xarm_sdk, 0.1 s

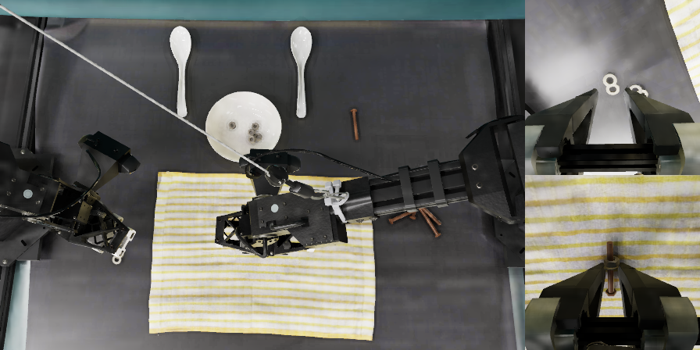R -55 8 14, 0 0 -100, -3 -100 0, 10. L -43 281 36, -1 0 -100, -46 -89 0, 24. Camera -162 6 797, 27 1 -96, 2 -100 -1
right.set_servo_cartesian([-54.6, 7.8, 13.6, 179.8, -0.3, -1.7])
right.set_gripper_position(136)
left.set_servo_cartesian([-42.9, 281.1, 35.6, 179.7, 0.3, -27.1])
left.set_gripper_position(338)

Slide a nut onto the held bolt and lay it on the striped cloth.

right.set_servo_cartesian([-53.6, 12.4, 33.3, 181.9, 0.3, -1.9])
right.set_gripper_position(122)
left.set_gripper_position(345)
